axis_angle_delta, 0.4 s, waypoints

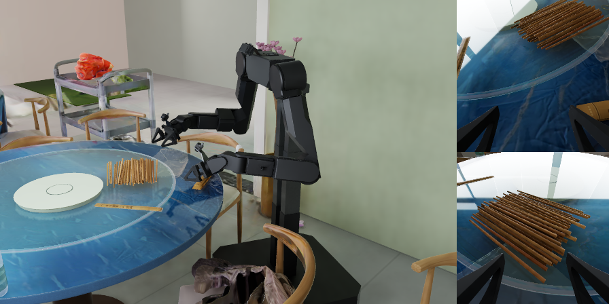R 554 -255 137, 81 40 -43, 46 -89 3, 71. L 486 116 111, 69 -51 -51, -64 -76 -10, 81. Base. Camera 861 1728 813, -29 -89 -34, -95 31 0

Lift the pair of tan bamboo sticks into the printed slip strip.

right position: 0.0 -0.6 -0.6; rotation: -0.15 0.12 0.98 14.3; gripper: 5.7
left position: -2.9 -5.5 0.4; rotation: 0.22 0.05 -0.98 19.7; gripper: 7.1
base: 0.0 0.0 0.0
